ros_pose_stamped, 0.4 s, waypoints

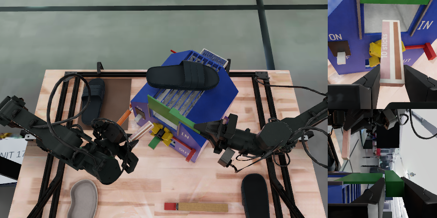R -56 -89 390, 29 96 0, 1 0 100, 16. L -56 103 290, 49 -62 -61, -71 -69 13, 24. Camera -299 -2 1020, 43 1 -90, 1 -100 -1
right_pose: {position: {x: -0.0558, y: -0.0888, z: 0.3897}, orientation: {x: 0.107, y: 0.700, z: 0.698, w: 0.103}}
right_gripper: {position: 0.0161}
left_pose: {position: {x: -0.0561, y: 0.1032, z: 0.2898}, orientation: {x: 0.838, y: -0.322, z: 0.380, w: 0.224}}
left_gripper: {position: 0.0242}

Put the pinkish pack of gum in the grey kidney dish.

right_pose: {position: {x: -0.0558, y: -0.0888, z: 0.3897}, orientation: {x: 0.108, y: 0.700, z: 0.698, w: 0.104}}
right_gripper: {position: 0.0045}
left_pose: {position: {x: -0.0831, y: 0.1150, z: 0.2349}, orientation: {x: 0.782, y: -0.517, z: 0.314, w: 0.153}}
left_gripper: {position: 0.0112}
